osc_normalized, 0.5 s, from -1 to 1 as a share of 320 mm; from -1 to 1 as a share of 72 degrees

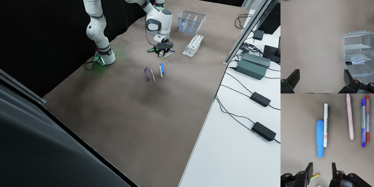R 480 -327 119, -1 0 -100, -80 -60 1, 41. L 550 524 478, -1 7 -100, -7 -99 -7, 88. Camera 854 -1146 862, -34 44 -83, 83 55 -6

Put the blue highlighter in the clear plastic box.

[0.002, 0.000, 0.000, 0.000, 0.000, 0.000, 0.07, 0.000, 0.000, 0.000, 0.000, 0.000, 0.000, -1.00]
